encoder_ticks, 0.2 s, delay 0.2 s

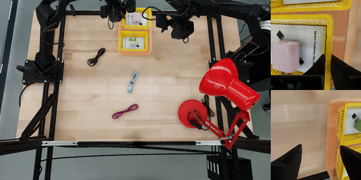R joints -33 92 72 -53 -10 -120, 169 -148 150, 2 33 -94, 2 94 33, 50. L joints 43 123 102 -53 13 131, 287 74 97, 0 -33 -94, 2 94 -33, 6. Camera -312 15 953, 22 -1 -97, 0 -100 1
1677,3097,2871,1443,1939,679,50,2532,3450,3204,1441,2195,3540,6

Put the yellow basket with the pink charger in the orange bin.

1677,3097,2871,1443,1939,679,50,2531,3470,3139,1525,2194,3538,0
